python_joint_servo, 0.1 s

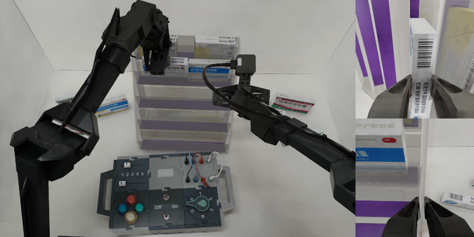R joints 23 10 23 -53 22 67, 478 -147 211, 70 1 -71, 1 -100 0, 4. L joints -25 32 -41 -1 82 -111, 517 60 301, 25 -13 -96, 97 -4 25, 20. Camera 14 7 862, 49 2 -87, 3 -100 0
right.servo_j([0.402, 0.177, 0.408, -0.920, 0.385, 1.168])
right.gripper.move(0.004)
left.servo_j([-0.428, 0.557, -0.707, -0.016, 1.430, -1.944])
left.gripper.move(0.020)

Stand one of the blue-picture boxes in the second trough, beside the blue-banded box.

right.gripper.move(0.000)
left.servo_j([-0.416, 0.554, -0.684, -0.018, 1.412, -1.944])
left.gripper.move(0.014)
